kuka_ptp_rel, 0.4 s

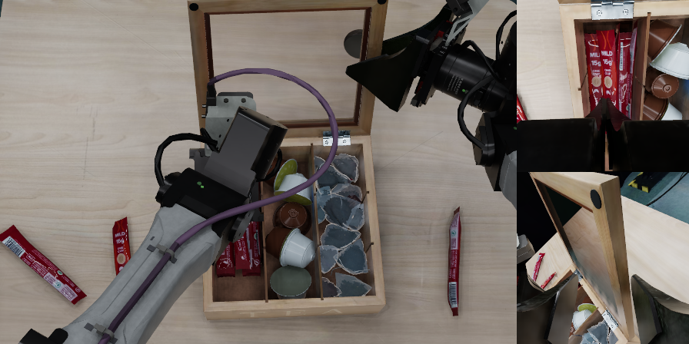R joints 0 111 73 25 -58 18, 487 -76 204, 51 85 -12, 72 -50 -49, 56. L joints -26 95 66 -36 -13 -26, 334 91 96, 48 2 -88, 4 -100 0, 0. Camera 48 45 1058, 32 1 -95, 3 -100 0

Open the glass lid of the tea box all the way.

R: PTP_REL {A1 -0.07, A2 0.88, A3 1.04, A4 -0.57, A5 -0.17, A6 1.19}
R: GRIP(56.3)
L: PTP_REL {A1 0.08, A2 1.14, A3 -3.14, A4 4.30, A5 0.13, A6 0.09}
